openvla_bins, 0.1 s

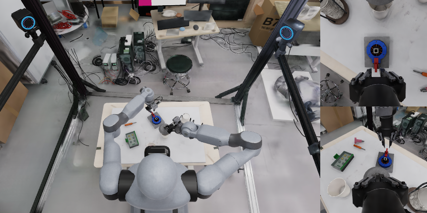R 37 157 1425, -48 4 88, 69 -60 41, 10. L -64 44 1589, 8 44 89, -82 55 -19, 25. Camera 1459, 0 -54 -84

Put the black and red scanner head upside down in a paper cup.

128 128 128 128 128 128 0 128 128 128 129 128 130 68
